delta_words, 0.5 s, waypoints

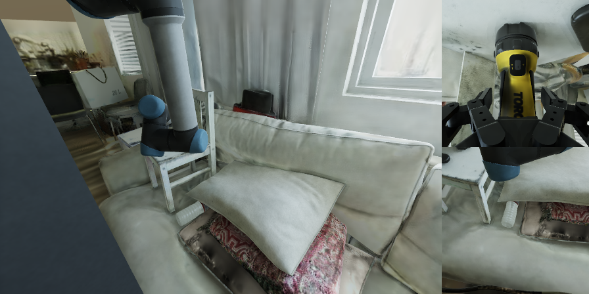R -228 267 807, 1 50 87, -100 -5 4, 66. Camera 661, -3 45 89, 100 8 0

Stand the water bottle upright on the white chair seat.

R right 5 up 36 near 84 tipnear 4 cw 2 tipleft 2 close 1
